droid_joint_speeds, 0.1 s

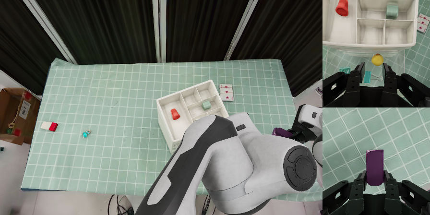R joints 69 -49 -105 -134 -57 131 -103, 429 -490 90, 6 12 -99, 89 -46 0, 29. L joints 39 -17 -93 -128 5 133 -128, 356 -166 245, 34 15 -93, 41 -91 0, 33. Camera 202 -8 875, 39 3 -92, 5 -100 -2

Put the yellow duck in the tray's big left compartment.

[0.00, 0.00, 0.00, 0.00, 0.00, 0.00, 0.00, 1.00, 0.03, -0.09, -0.10, 0.01, -0.01, 0.01, -0.03, 0.61]
